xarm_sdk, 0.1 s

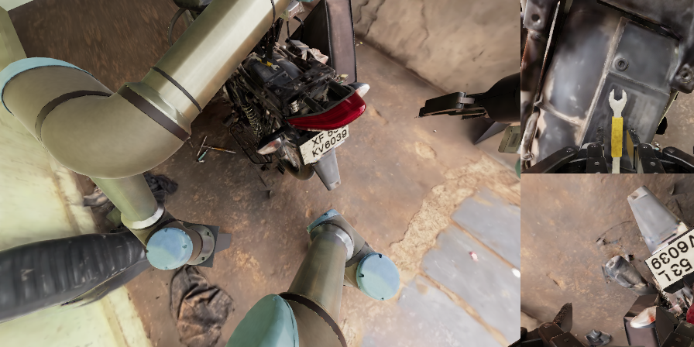R 376 -365 883, 47 -1 -88, -1 100 -2, 87. L 638 63 810, 0 0 -100, -85 53 0, 27. Camera 77 3 1220, 32 8 -94, 11 -99 -5
right.set_servo_cartesian([376.4, -364.7, 882.7, -178.7, 28.3, -178.8])
right.set_gripper_position(849)
left.set_servo_cartesian([637.7, 62.6, 810.5, 179.9, 0.0, -122.2])
left.set_gripper_position(257)

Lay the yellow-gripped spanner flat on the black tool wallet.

left.set_servo_cartesian([636.5, 62.6, 801.5, 180.1, -0.1, -122.3])
left.set_gripper_position(227)
